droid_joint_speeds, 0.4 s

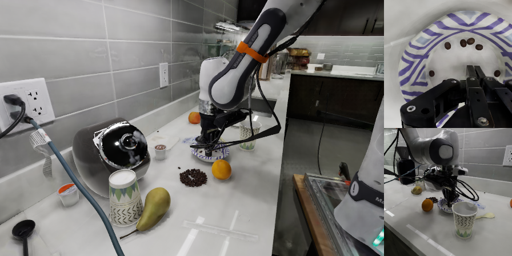R joints -19 12 1 -140 -2 152 13, 460 -154 19, -1 0 -100, 50 87 0, 5. Camera 360 492 404, 23 -89 -40, -96 -26 2

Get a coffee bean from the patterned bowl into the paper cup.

[-0.08, -0.52, -0.06, -0.07, 0.02, -0.46, -0.16, 1.00]
